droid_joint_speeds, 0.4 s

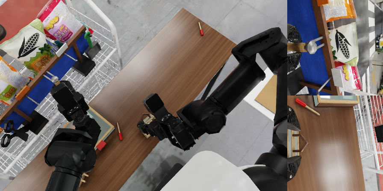R joints 122 -117 -75 -137 -99 -13 -78, 354 -190 98, 57 -10 -81, -16 -99 1, 50. L joints -60 18 -78 -83 80 10 52, 648 -59 192, 87 -20 -45, -23 -97 -1, 18. Camera 169 43 1054, 24 -29 -93, -76 -65 0

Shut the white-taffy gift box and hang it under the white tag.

[0.26, -0.10, 0.16, 0.14, 0.62, -0.26, -0.06, 0.49, -0.01, 0.01, 0.00, 0.00, 0.00, 0.00, -0.01, 1.00]
